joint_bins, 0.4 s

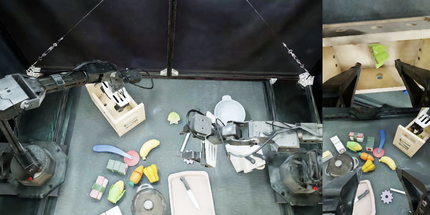R joints -6 -18 32 3 20 -3, 32 -34 250, 5 81 -58, 100 -7 0, 58. L joints 44 12 19 0 59 6, 257 208 59, -3 2 -100, -79 -61 1, 58. Camera -238 18 1021, 45 1 -89, 3 -100 0

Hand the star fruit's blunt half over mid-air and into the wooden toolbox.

128 128 128 128 128 128 254 128 111 97 127 176 129 253
